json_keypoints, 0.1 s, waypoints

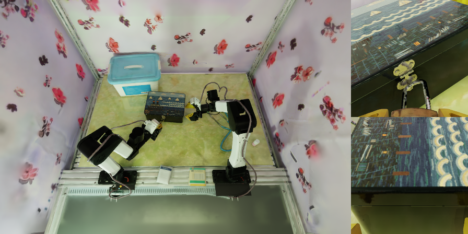R 382 -81 62, 3 93 -35, 100 -3 -1, 63. L 288 94 88, 79 -56 -24, -60 -78 -15, 29. Camera -165 -3 950, 50 -1 -87, -1 -100 0
{"right": {"points": [378.9, -193.1, 104.9, 340.6, -79.5, 62.9, 423.8, -82.4, 61.9]}, "left": {"points": [192.6, 161.6, 116.9, 272.8, 75.1, 83.8, 302.5, 113.7, 91.4]}}

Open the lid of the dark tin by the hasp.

{"right": {"points": [375.1, -193.0, 104.4, 340.5, -78.1, 62.3, 424.1, -83.8, 61.5]}, "left": {"points": [191.4, 162.7, 113.4, 270.9, 76.5, 78.6, 299.7, 112.9, 85.8]}}
